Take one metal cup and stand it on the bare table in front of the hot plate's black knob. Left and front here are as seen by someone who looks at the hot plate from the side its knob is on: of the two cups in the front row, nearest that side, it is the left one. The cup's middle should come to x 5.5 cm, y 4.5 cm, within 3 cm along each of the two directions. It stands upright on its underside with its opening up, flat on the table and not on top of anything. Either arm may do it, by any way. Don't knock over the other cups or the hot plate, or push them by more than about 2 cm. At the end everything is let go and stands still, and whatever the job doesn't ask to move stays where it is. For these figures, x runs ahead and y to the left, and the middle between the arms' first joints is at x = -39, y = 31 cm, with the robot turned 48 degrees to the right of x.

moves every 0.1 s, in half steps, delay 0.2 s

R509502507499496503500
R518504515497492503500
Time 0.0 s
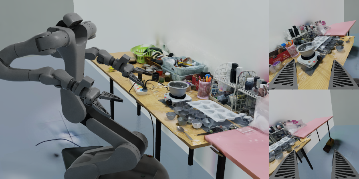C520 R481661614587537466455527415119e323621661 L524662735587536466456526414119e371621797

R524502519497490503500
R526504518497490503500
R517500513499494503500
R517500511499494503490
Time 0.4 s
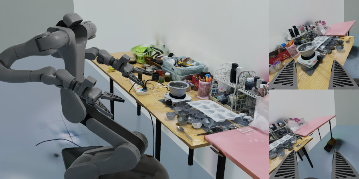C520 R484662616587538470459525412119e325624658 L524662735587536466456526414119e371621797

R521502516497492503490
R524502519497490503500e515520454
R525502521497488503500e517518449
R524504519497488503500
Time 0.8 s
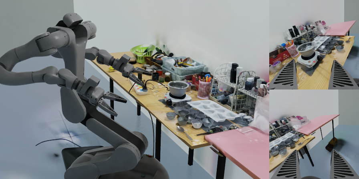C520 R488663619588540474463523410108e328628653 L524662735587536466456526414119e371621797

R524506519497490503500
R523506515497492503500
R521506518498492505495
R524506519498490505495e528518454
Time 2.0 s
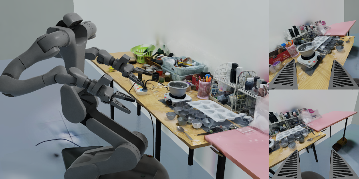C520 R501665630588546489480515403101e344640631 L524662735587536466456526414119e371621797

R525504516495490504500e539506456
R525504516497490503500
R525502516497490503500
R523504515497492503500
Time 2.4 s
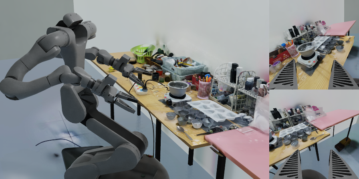C520 R506667634587548495487513402096e351642624 L524662735587536466456526414119e371621797

R522504513495492504494
R523504515495490504494
R526502514497490503500
R526504514497490503500
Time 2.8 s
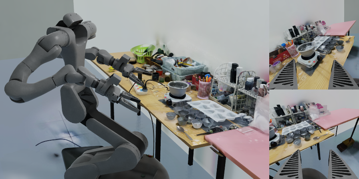C520 R510668638586551499493511401092e359644618 L524662735587536466456526414119e371621797

R526504514495490504500
R525504514495490504500
R523500511496492501500
R521502511497492503494
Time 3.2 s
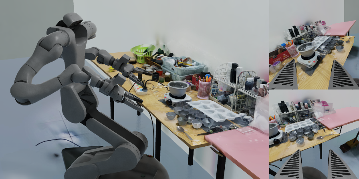C520 R515670642585553505500509400090e368645613 L524662735587536466456526414119e371621797

R523506515497490503495
R528504511497490503500
R526504512495490504500
R526502514495490504500
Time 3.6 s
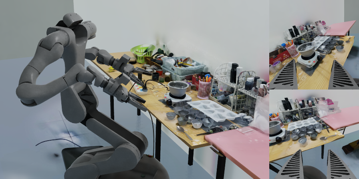C520 R519671645583555509506507400084e376646610 L524662735587536466456526414119e371621797

R526500512497492503500
R525500510496492501500
R523502511496492501500
R525504510497492503500
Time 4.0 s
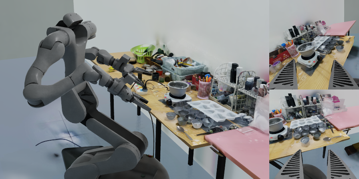C520 R523673649580558514513506401084e385646607 L524662735587536466456526414119e371621797

R528504511497492503500
R526502514497490503500
R525502514497490503500
R526502514497490503500
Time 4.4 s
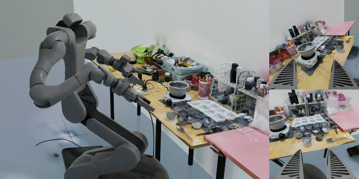C520 R527674652578560517519504402084e393647606 L524662735587536466456526414119e371621797

R524502513496492501500
R524502508496492501500e536486487
R525506510497492503500e539482484
R530502506496492501500
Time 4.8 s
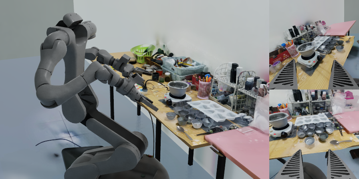C520 R531676656575563522525503403084e401646605 L524662735587536466456526414119e371621797

R530500512496490501500
R529504509497492503500
R526502507497492503500
R524502506496492501500e532480488
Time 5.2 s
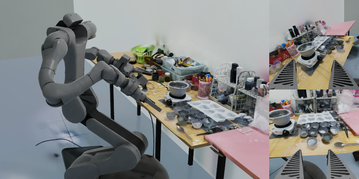C520 R536678659571565526532502405084e408644604 L524662735587536466456526414119e371621797

R516500503e519478482
R519496495497498499500
R518502502498496501500
R518504502496496501500
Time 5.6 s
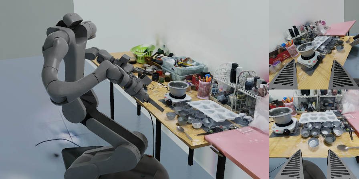C520 R539680661569567528537501407084e413642602 L524662735587536466456526414119e371621797

R516506503496496501500
R514504503498496501500e517482489
R511504502498496501500e514480486
R516496496500498500500
